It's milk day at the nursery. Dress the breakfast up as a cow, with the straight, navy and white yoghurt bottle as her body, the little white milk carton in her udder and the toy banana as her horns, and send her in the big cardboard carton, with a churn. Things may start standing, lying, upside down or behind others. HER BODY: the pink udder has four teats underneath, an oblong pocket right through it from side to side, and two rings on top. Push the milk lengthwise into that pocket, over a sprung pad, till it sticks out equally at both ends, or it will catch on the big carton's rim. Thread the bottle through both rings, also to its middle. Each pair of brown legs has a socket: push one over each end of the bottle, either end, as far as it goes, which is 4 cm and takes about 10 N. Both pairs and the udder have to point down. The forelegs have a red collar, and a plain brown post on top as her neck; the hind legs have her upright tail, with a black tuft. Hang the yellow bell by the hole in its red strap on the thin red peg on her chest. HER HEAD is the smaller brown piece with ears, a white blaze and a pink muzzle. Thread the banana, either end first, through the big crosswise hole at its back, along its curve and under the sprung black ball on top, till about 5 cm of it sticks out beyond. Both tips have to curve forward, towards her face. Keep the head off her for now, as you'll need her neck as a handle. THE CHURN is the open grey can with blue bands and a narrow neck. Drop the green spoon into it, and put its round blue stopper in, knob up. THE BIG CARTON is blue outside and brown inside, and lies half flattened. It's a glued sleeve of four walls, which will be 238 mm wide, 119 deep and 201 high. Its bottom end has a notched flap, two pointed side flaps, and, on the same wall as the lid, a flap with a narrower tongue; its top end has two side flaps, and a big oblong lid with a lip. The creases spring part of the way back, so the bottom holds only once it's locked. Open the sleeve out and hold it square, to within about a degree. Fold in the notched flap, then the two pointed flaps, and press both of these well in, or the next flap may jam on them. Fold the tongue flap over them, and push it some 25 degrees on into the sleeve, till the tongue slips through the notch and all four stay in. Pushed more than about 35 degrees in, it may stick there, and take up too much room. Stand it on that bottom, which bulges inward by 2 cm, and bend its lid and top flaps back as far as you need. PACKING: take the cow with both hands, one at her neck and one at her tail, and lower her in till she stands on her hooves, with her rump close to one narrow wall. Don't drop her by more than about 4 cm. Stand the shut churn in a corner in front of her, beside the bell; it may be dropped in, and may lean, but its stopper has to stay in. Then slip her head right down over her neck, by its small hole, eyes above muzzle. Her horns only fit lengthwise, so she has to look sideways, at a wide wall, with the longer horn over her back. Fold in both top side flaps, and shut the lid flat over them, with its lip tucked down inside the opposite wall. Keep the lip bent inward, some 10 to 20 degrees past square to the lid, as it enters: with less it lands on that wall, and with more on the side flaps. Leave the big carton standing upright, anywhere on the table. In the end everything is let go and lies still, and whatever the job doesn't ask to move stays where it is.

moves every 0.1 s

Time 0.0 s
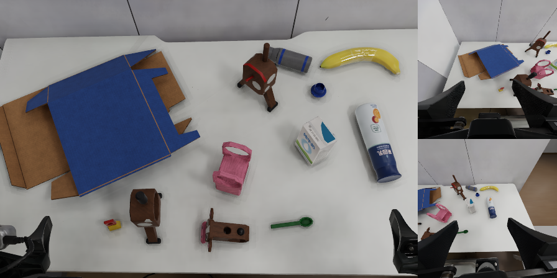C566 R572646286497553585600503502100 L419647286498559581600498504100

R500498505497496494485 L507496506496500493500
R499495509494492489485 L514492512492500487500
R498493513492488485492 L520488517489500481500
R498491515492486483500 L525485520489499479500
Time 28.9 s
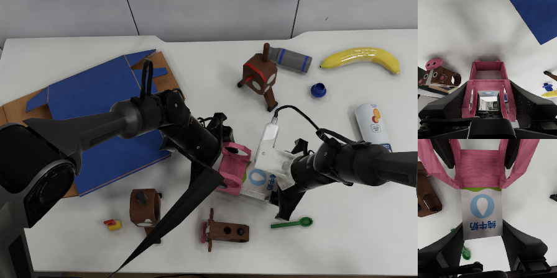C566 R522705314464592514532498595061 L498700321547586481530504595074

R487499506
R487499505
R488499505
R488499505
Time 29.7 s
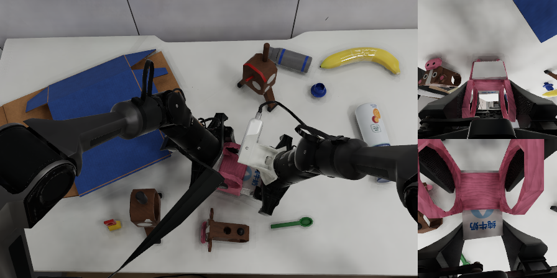C566 R515706316464592514533499594061 L499700321547586481531504595074

R494499504501501501490
R493499504
R493499504
R492498505
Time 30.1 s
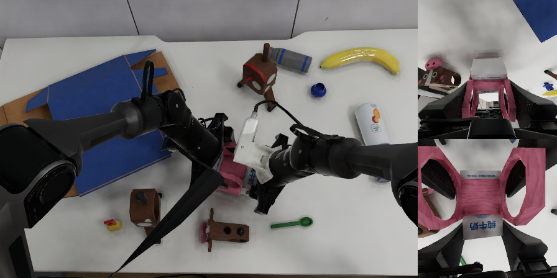C566 R513706317464592514533499594062 L499700321547586481531504595074

R492498505
R493498505
R496498504
R498498504
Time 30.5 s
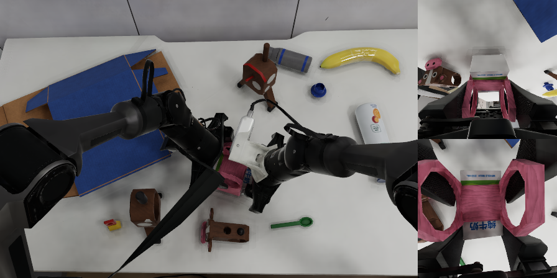C566 R511706318464592514534499594062 L499700321547586481531504595074

R499498503
R500498503
R500498502
R500498503
R500498503
R500498502
R500498502
R500499502
R500499503
R500498502
R500498502
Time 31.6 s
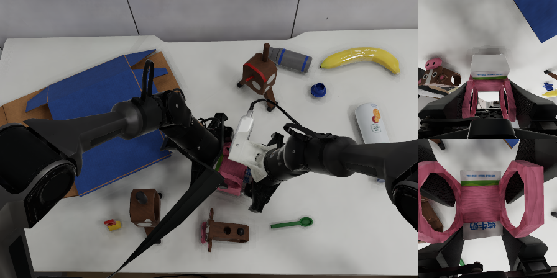C566 R511706318464592514534499594062 L499700321547586481530504595074

R500499502501500500514 L500500501500500500516
R501499502501499500514 L500500501500500500516
R505489500501499500512 L494490502500500500514
R510479498 L489479504
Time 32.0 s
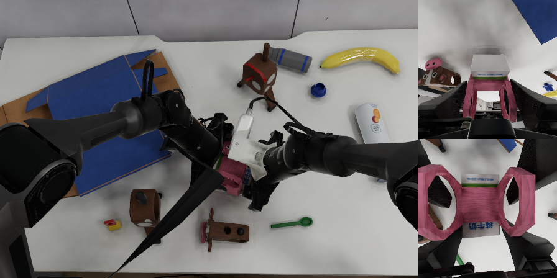C566 R510703319463592516533497594074 L498699322547586481530504595089

R514472495 L485470505
R517472493 L482464504
R522483491498503498500 L482466501501504501500
R526494489497505498500 L482469499501505501500
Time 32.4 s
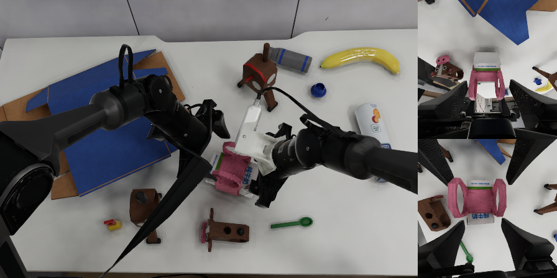C566 R514694318463591517535497594074 L493690324548586482529503596089

R529505487497507497500 L482476495504510503500
R530510486497508497500 L482481492507515505500
R530512487498509498500 L482485490510519507493
R530512491499510498500 L482486490511521508493
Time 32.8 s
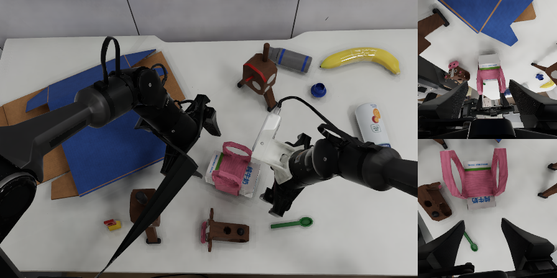C566 R521696314466593516541499591074 L488685324543589483539500592086

R529511492500511499500 L482486488511522508500
R528510492500511499500 L482486487511522508500
R529510491500511499500 L481486487512523508500
R530511491499511499500 L480487486511523508500
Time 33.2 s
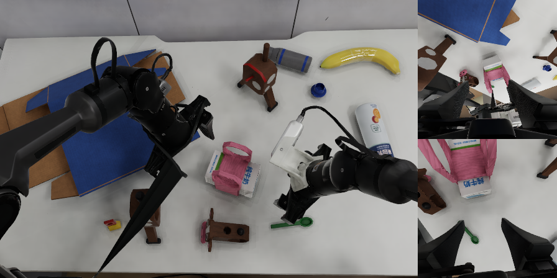C566 R529699311469593519552500586074 L483680323533594487558491581083

R536513490499513499500 L480489486510522509500
R540514488499515498500 L480490486510521509500
R532511490499512498500 L485493488507516507500
R534507497499514500494 L485494489507516506500
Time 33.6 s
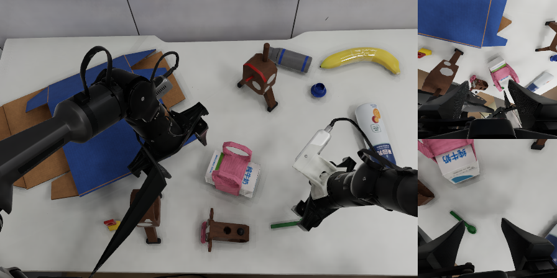C566 R540702307473594522565501576073 L478676321523597492574488566083

R538504503499517501494 L483493488507517507500
R539497513499518501500 L483492488508517507500
R535491519499517502500 L484492489508516507500
R531487521498515502500 L485493490507515507500
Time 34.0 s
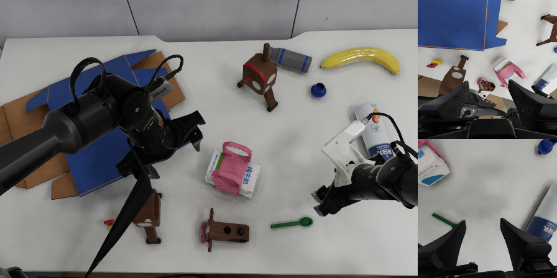C566 R552701314476593528579502561069 L475674319517598498584487552083

R532486519498514501500 L486494490506515507500
R535487515497513499500 L485493491506514507500
R537487513496513498500 L485493491506514507500
R540490509495514496500 L485493491507515507500
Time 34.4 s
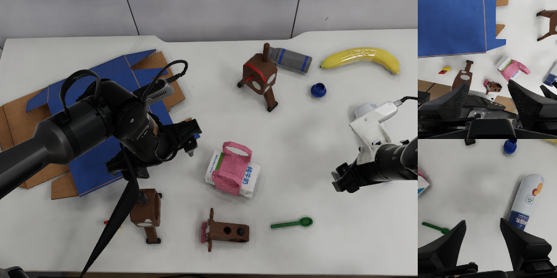C566 R563696321482593531588502547069 L472671317512599503591488540083

R543493507495515496500 L485493490508517507500
R537496502496513496500 L487494491507515506500
R535504500496514496500 L492496492507516507500
R534511498495516496500 L496498492508518508500
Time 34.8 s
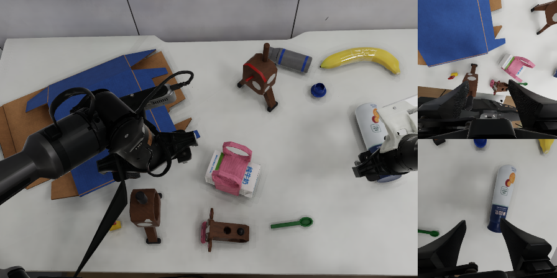C566 R575694323490595530595500532069 L470669315507599509596491525083

R534519497495519497500 L507504493507520508500
R533523498496520497500 L517508494506521507500
R522517499498514498500 L523511497505519505500
R513511498499507499500 L527512500504516504500
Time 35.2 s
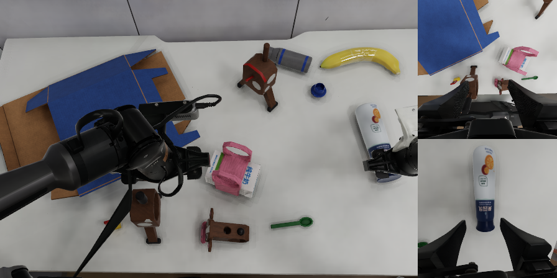C566 R583699323497596527599499514069 L474672313503599512600497507083

R506506496 L528510502504513502500
R504505496 L528509502503512502500
R503505496 L528509502503512502500
R502505496 L528509503503512502500
